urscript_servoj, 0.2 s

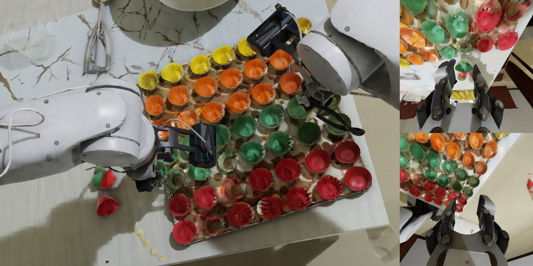R joints -3 -22 -2 -113 -8 14 67, 396 -260 147, 20 13 -97, 54 -84 0, 50. L joints -4 -77 21 -91 13 -19 -72, 349 45 83, 0 12 -99, -99 15 2, 34. Camera 103 -218 874, 34 20 -92, -15 -95 -27
servoj([-0.0487, -0.3767, -0.0333, -1.9722, -0.1362, 0.2475, 1.1681]) # right
rq_move(148) # right
servoj([-0.0648, -1.3368, 0.3669, -1.5825, 0.2307, -0.3241, -1.2507]) # left
rq_move(182) # left

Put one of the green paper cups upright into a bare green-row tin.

servoj([-0.0537, -0.2614, -0.0218, -1.9922, -0.1371, 0.1816, 1.1467]) # right
rq_move(145) # right
servoj([-0.0325, -1.4891, 0.3950, -1.4400, 0.2003, -0.3215, -1.3142]) # left
rq_move(186) # left
